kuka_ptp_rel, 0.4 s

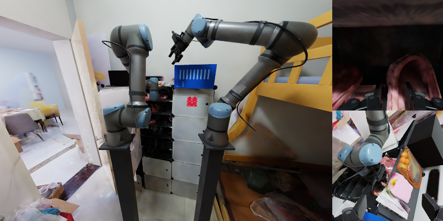R joints -30 -58 -107 -59 82 -64, 356 -33 526, 48 57 -67, 67 26 70, 88. L joints -99 -102 -118 -148 -94 -180, 612 84 201, 99 -12 -12, -12 -99 0, 40. Camera -562 6 387, 95 0 -30, 0 -100 0

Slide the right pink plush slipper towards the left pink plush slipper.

R: GRIP(87.3)
L: PTP_REL {A1 0.01, A2 -0.52, A3 0.24, A4 0.69, A5 0.01, A6 0.02}
L: GRIP(40.7)
